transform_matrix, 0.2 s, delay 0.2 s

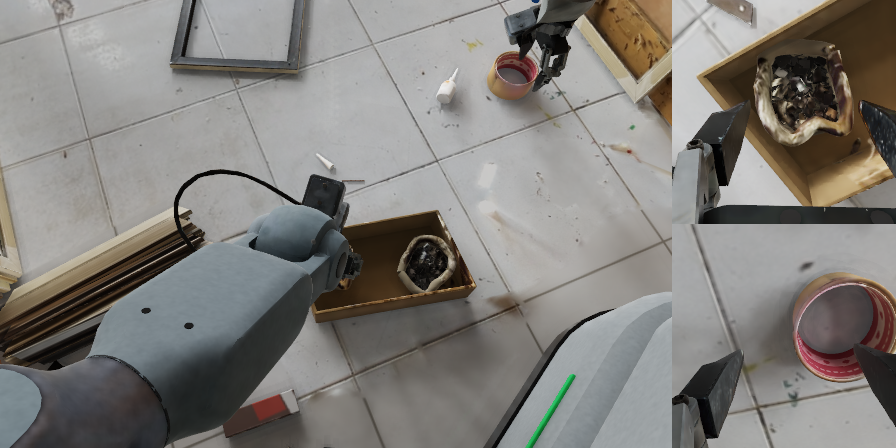R 326 -560 82, 0 1 -100, 77 -64 -1, 74. L 391 -47 91, 12 -29 -95, -93 -36 -1, 69. Camera 219 147 864, 23 -30 -93, -78 -62 0
right matrix: 0.643 0.766 -0.004 0.326 0.766 -0.643 0.006 -0.560 0.002 -0.007 -1.000 0.082; gripper: 0.074
left matrix: 0.340 -0.933 0.121 0.391 -0.887 -0.361 -0.289 -0.047 0.313 -0.010 -0.950 0.091; gripper: 0.069

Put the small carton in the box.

right matrix: 0.643 0.765 -0.004 0.326 0.765 -0.643 0.005 -0.560 0.001 -0.007 -1.000 0.082
left matrix: 0.126 -0.991 0.048 0.375 -0.943 -0.135 -0.304 0.015 0.307 -0.007 -0.952 0.099
